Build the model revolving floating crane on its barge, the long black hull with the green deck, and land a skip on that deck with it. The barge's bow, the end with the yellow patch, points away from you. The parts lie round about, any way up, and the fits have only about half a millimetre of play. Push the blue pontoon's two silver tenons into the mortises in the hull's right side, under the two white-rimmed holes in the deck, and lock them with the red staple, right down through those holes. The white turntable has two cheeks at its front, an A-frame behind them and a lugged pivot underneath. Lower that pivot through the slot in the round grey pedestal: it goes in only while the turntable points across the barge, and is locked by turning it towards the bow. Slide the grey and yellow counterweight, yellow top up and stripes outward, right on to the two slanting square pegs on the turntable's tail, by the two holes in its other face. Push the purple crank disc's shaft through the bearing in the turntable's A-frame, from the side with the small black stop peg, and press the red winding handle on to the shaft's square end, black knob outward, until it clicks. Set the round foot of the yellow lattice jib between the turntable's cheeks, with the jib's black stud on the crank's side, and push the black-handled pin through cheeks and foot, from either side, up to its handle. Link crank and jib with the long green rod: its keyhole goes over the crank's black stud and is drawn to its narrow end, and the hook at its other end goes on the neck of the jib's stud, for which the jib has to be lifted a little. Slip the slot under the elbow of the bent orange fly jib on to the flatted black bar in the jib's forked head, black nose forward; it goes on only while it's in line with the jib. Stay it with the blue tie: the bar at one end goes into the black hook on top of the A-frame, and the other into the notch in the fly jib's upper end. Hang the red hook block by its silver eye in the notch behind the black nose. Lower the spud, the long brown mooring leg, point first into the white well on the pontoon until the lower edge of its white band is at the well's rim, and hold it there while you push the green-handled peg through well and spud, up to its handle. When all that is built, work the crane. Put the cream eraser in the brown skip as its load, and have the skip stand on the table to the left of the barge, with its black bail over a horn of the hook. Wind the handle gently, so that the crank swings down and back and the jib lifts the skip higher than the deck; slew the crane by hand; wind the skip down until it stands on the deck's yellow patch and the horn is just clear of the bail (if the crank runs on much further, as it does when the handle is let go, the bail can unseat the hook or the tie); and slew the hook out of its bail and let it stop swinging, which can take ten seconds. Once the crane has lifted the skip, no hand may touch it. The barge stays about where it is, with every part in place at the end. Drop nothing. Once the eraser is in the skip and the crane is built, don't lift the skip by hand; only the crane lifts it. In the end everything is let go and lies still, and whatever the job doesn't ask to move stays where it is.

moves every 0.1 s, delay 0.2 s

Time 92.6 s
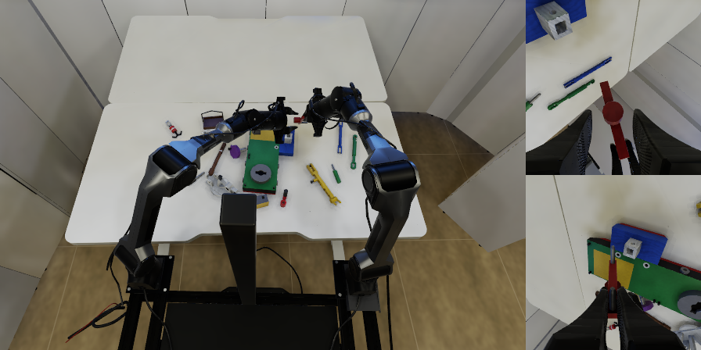C560 R540691411472585544500546411005 L531697413569554548501433574035

L506503504500499499500
L504503503
L502501502
L501500502
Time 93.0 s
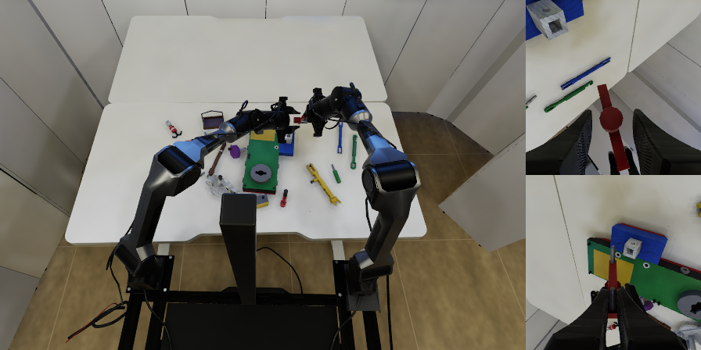C560 R540691411472585544500546411005 L533698415569554549500433574035

L500499502501499500473
L500499501501499500473
L500499501501499500487
L500499501501500500490
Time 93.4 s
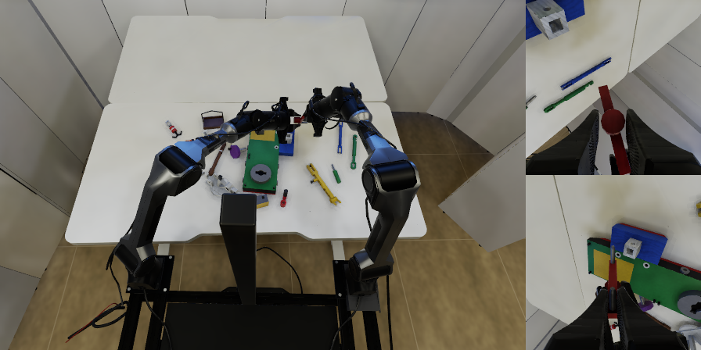C560 R540691411472585544500546411006 L534698415569554549500433574021

L500499501501500500491
L500499501501500499491
hold
hold
